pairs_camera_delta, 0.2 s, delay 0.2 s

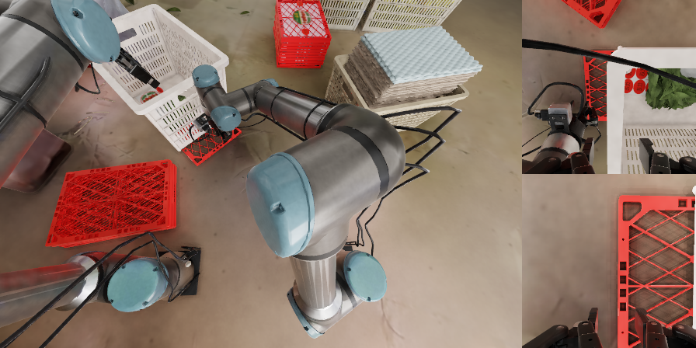R -175 -167 798, -5 38 93, -70 -67 24, 43. L -325 -278 517, 24 13 96, -70 -66 27, 52. Camera 756, 3 -40 -91

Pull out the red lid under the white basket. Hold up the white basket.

R: position x=-15 y=+4 z=+46 rotation rx=+0.0 ry=-0.2 rz=-0.5 grip=-1 | L: position x=+9 y=+6 z=+38 rotation rx=+0.1 ry=-0.2 rz=-0.3 grip=+1
